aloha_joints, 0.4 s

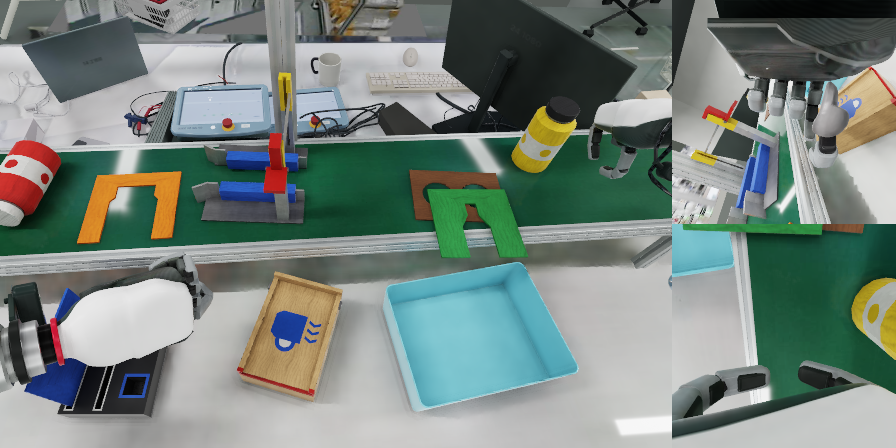R joints 73 -84 115 -64 -271 -280, 657 -521 319, 0 0 -100, 100 3 0, 21, tips -26 101 205, -24 140 209, -33 93 138, -54 91 136, -77 93 132. L joints -32 -88 -114 -181 259 -4, 470 234 221, 76 4 -65, -1 -100 -8, 20, tips 4 110 195, 7 148 197, 21 107 130, 41 110 127, 63 116 119. Camera 182 11 825, 56 -6 -83, -4 -100 5
[-0.555, -1.541, -1.986, -3.156, 4.526, -0.067, 0.18, 0.004, 0.110, 0.195, 0.007, 0.148, 0.197, 0.021, 0.107, 0.130, 0.041, 0.110, 0.127, 0.063, 0.116, 0.119, 1.268, -1.459, 2.001, -1.117, -4.731, -4.886, 0.20, -0.026, 0.101, 0.205, -0.024, 0.140, 0.209, -0.033, 0.093, 0.138, -0.054, 0.091, 0.136, -0.077, 0.093, 0.132]

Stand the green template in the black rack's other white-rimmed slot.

[-0.233, -1.772, -2.092, -2.822, 4.899, 0.330, 0.25, 0.004, 0.111, 0.194, 0.007, 0.147, 0.197, 0.021, 0.107, 0.130, 0.041, 0.110, 0.127, 0.063, 0.116, 0.119, 1.268, -1.459, 2.001, -1.117, -4.731, -4.886, 0.26, -0.026, 0.101, 0.205, -0.024, 0.140, 0.209, -0.033, 0.093, 0.138, -0.054, 0.091, 0.136, -0.077, 0.093, 0.132]
